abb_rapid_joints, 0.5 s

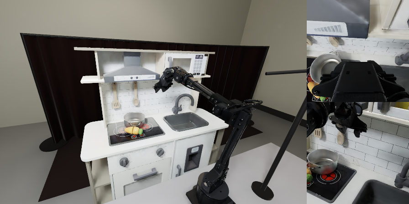R joints 7 -6 -10 -3 60 5, 371 33 208, 72 4 -70, 4 -100 -2, 33. Camera -197 337 396, 84 -40 -37, -42 -91 3
MoveAbsJ [6.5,-6.1,-9.5,-3.4,60.1,5.1], vmax, fine, tool0;
g_MoveTo 32.7;

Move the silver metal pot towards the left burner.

MoveAbsJ [10.4,0.7,-9.6,-4.7,61.8,7.9], vmax, fine, tool0;
g_MoveTo 33.4;
